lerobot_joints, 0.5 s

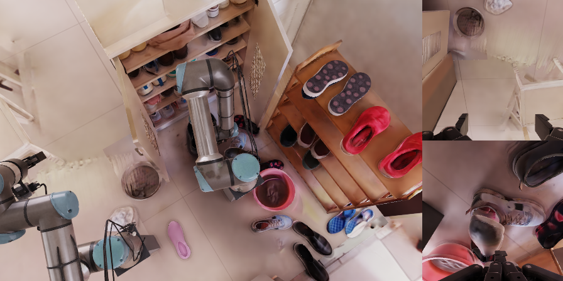R joints 70 -19 131 -185 -119 118, 270 -399 260, -40 -38 -84, 72 -70 -3, 0. L joints 71 -125 111 -103 -82 -15, 379 356 986, 47 -1 -88, 2 100 0, 87. Camera -148 -45 1979, 25 -16 -95, -53 -85 0
{"right_j1.pos": 70.2, "right_j2.pos": -19.3, "right_j3.pos": 130.8, "right_j4.pos": -184.7, "right_j5.pos": -119.3, "right_j6.pos": 118.3, "right_grip.pos": 0, "left_j1.pos": 71.2, "left_j2.pos": -125.3, "left_j3.pos": 111.4, "left_j4.pos": -102.8, "left_j5.pos": -81.9, "left_j6.pos": -15.3, "left_grip.pos": 99}

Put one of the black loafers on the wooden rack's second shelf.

{"right_j1.pos": 74.4, "right_j2.pos": -14.6, "right_j3.pos": 127.9, "right_j4.pos": -185.0, "right_j5.pos": -119.1, "right_j6.pos": 124.4, "right_grip.pos": 0, "left_j1.pos": 71.2, "left_j2.pos": -125.3, "left_j3.pos": 111.4, "left_j4.pos": -102.8, "left_j5.pos": -81.9, "left_j6.pos": -15.3, "left_grip.pos": 99}
